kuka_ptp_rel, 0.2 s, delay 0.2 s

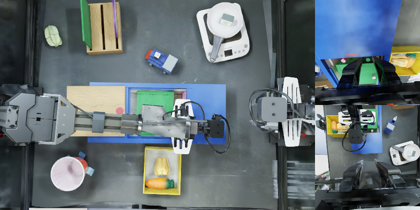R joints -2 -48 42 1 66 0, 1 -251 224, 0 48 -88, 100 -1 0, 36. L joints -3 41 -31 0 77 -3, -35 -72 71, 0 -6 -100, -100 3 0, 26. Camera -17 -1 848, 6 -1 -100, 0 -100 1

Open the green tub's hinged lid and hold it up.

R: PTP_REL {A1 0.47, A2 -0.03, A3 -0.07, A4 -0.49, A5 0.06, A6 0.61}
R: GRIP(35.4)
L: PTP_REL {A1 0.89, A2 -3.38, A3 -1.05, A4 -0.22, A5 4.79, A6 -2.15}
L: GRIP(26.4)
